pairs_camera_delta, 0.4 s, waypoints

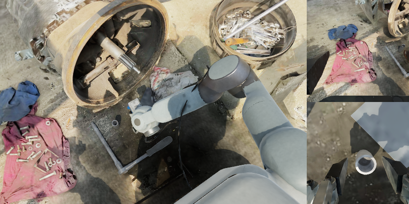R -47 111 1338, -5 17 98, 87 -47 13, 51. L -423 316 745, -15 -61 77, 98 -19 4, 101. Camera 1343, 0 -26 -96

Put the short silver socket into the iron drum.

R: position x=+0 y=-1 z=-1 rotation rx=+0.0 ry=+0.2 rz=+0.4 grip=-40
